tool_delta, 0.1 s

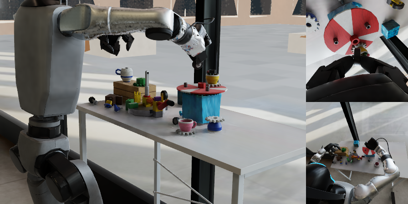R 142 173 1329, 32 83 46, -42 -32 85, 11, tips -24 71 122, -23 88 116, -53 38 50. L -109 160 1487, 38 50 -78, 92 -10 38, 47, tips 24 54 123, 27 108 126, 50 39 48. Camera 372, 0 22 97, 100 -1 0

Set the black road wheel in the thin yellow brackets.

R521546465469526512489i500500500m500500500 L481507524503467483507t500500500i500500500
